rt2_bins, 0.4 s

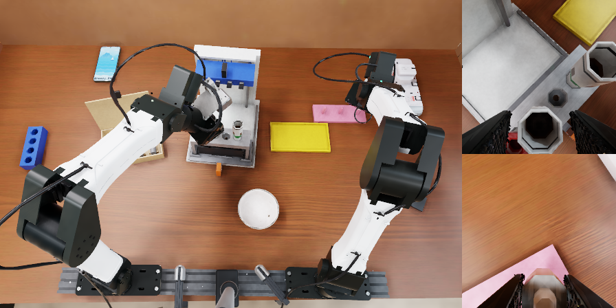R 501 -401 80, 49 -28 -83, -49 -87 0, 25. L 365 30 165, 36 -44 -82, -77 -64 1, 41. Camera -44 -21 886, 41 1 -91, 1 -100 0

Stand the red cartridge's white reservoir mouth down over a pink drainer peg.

0 128 128 116 129 132 128 255 128 128 128 128 128 128 138
